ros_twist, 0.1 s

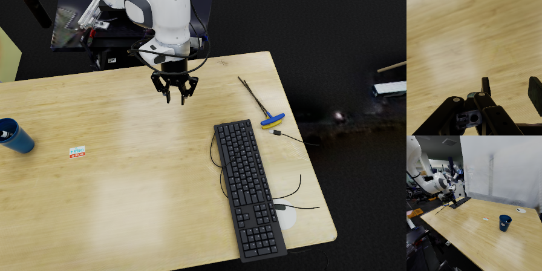R 519 237 133, 25 -4 -97, 20 98 1, 44. Camera 995 311 820, -45 1 -89, 2 100 1

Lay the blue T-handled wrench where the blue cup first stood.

twist: {linear: {x: -0.024, y: 0.145, z: -0.020}, angular: {x: 0.04, y: 0.14, z: 0.30}}
gripper: {position: 0.044}
